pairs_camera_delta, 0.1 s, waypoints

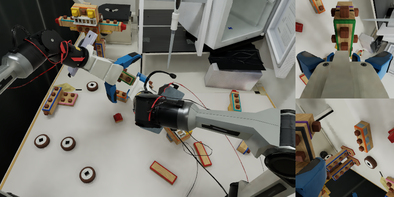R -39 -47 709, -9 -24 97, -50 85 17, 47. L -66 -65 703, 56 18 81, 50 -85 -15, 29. Camera 705, 5 -66 -75

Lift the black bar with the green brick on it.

R: position x=+13 y=+1 z=-4 rotation rx=-5.6 ry=-0.3 rz=+14.5 | L: position x=-49 y=-40 z=-10 rotation rx=+2.3 ry=-2.0 rz=-4.0 grip=-29
